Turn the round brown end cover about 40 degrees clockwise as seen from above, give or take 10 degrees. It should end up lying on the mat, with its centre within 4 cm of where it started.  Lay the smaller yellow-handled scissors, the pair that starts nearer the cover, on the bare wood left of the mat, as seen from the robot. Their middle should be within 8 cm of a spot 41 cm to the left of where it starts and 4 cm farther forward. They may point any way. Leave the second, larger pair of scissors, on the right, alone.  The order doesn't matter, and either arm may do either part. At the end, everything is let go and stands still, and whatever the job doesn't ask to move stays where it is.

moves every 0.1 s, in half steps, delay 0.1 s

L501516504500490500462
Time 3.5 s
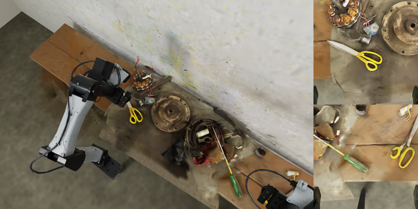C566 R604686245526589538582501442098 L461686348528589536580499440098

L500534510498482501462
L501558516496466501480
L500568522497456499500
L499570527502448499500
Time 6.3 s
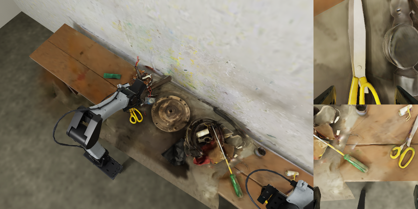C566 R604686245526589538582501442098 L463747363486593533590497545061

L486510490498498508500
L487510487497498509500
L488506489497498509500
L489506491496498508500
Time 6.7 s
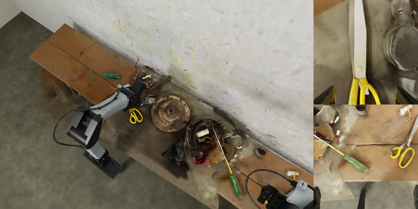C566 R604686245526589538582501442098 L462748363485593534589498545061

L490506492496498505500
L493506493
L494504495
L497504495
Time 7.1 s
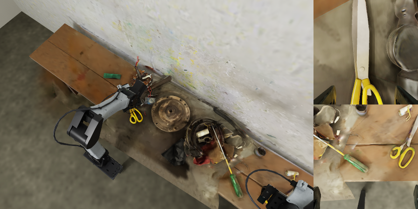C566 R604686245526589538582501442098 L462748363483593533589500546061

L498502497
hold
hold
hold
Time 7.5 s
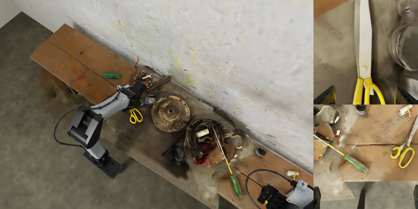C566 R604686245526589538582501442098 L461749362483593532589501546061

hold
L500506500
L501512497
L501516497
L503512501
L506512505503498498500
L507512507505498497500
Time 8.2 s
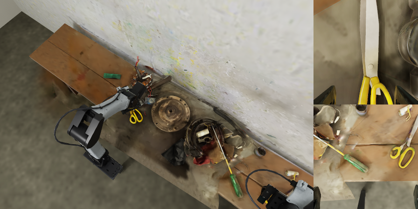C566 R604686245526589538582501442098 L460751361481593530589503546061

L508516504
L508512504
L508510504503498498500
L510510508
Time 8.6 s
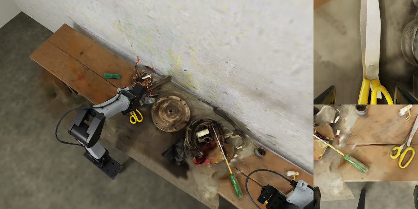C566 R604686245526589538582501442098 L460754360481593530588503547061

L509514506
L506512505
L506512505504498499500
L507512507506498498500
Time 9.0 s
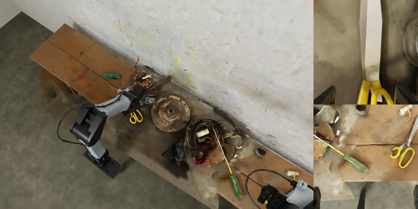C566 R604686245526589538582501442098 L460756360481593530588503548061

L507516507
L507512507
L508510509
L510510510
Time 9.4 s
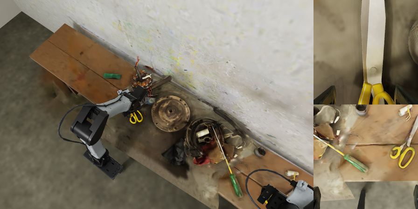C566 R604686245526589538582501442098 L460758360480593530587503549061

L508514509
L507512507
L507512507
L508512509
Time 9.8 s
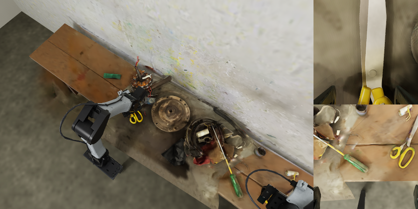C566 R604686245526589538582501442098 L460760360480593530587503549061

L507516507
L507512507
L507512507
L506516505
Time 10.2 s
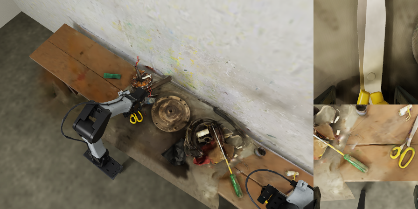C566 R604686245526589538582501442098 L460762361481593531587502549061

L504522502
L504522499
L500500500500500500500
L500500500
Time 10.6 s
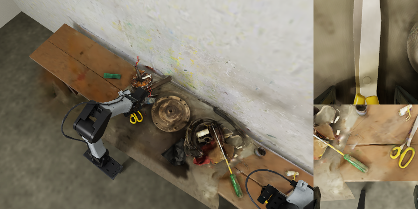C566 R604686245526589538582501442098 L461762362481592534587500549061

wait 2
L503502501500500500495
L503504501500500500495
L501504502500500500490
L501504502500500500490
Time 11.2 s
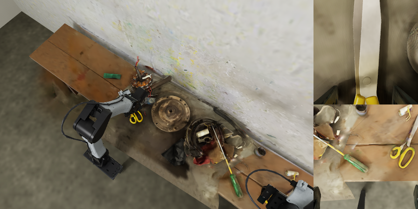C566 R604686245526589538582501442098 L461762362481592534587500549054

L503504501500500500490
L503504501499500498490
L502504499499500498490
L502504499499502498490
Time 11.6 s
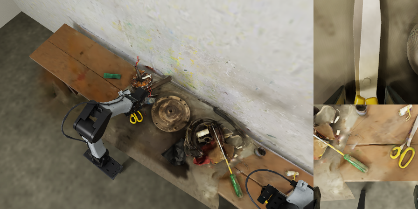C566 R604686245526589538582501442098 L461762362480592534587500549039

L503504498499502498490
L503504498499502498490
L503504498499502498490
L503504498499502498490
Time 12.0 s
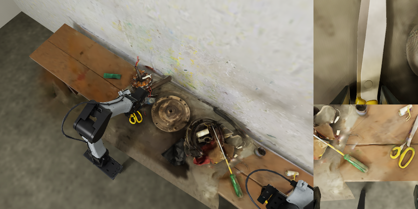C566 R604686245526589538582501442098 L461762362480592535587500550032

L502504496499502498495
L501474497499502498495
L499446498499502498495
L477412516499502498505
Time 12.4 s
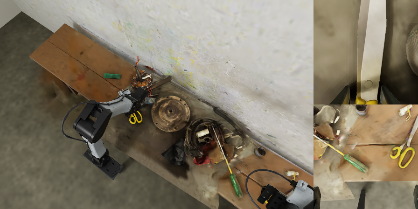C566 R604686245526589538582501442098 L460762362480592534587501549032

L460378537
L443386561507500495500
L432414566508502497500
L429448556503506501500
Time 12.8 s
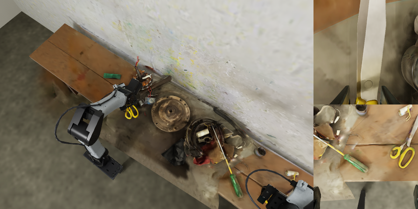C566 R604686245526589538582501442098 L454751367481593532586500551032

L452464540503508501500
L457466551506508498500
L454468561509508499500
L442470571509506499500
